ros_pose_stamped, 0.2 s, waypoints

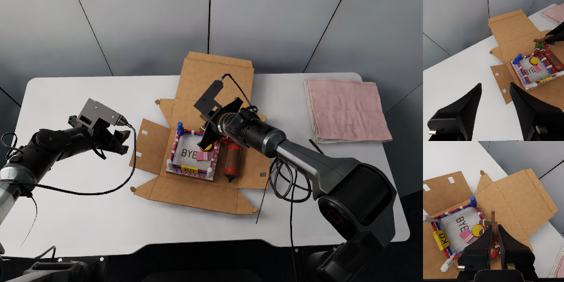R 390 -36 137, 50 25 -83, 72 -65 24, 12. L 350 218 178, 57 -36 -74, -54 -84 0, 56. Camera 6 3 859, 41 -5 -91, -4 -100 3
right_pose: {position: {x: 0.3895, y: -0.0361, z: 0.1374}, orientation: {x: -0.860, y: -0.417, z: -0.294, w: 0.003}}
right_gripper: {position: 0.0116}
left_pose: {position: {x: 0.3503, y: 0.2179, z: 0.1777}, orientation: {x: 0.896, y: -0.261, z: 0.345, w: 0.100}}
left_gripper: {position: 0.0564}

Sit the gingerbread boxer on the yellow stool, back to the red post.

right_pose: {position: {x: 0.3638, y: -0.0155, z: 0.1320}, orientation: {x: -0.934, y: -0.279, z: -0.214, w: 0.058}}
right_gripper: {position: 0.0000}
left_pose: {position: {x: 0.3503, y: 0.2179, z: 0.1777}, orientation: {x: 0.896, y: -0.260, z: 0.346, w: 0.101}}
left_gripper: {position: 0.0573}
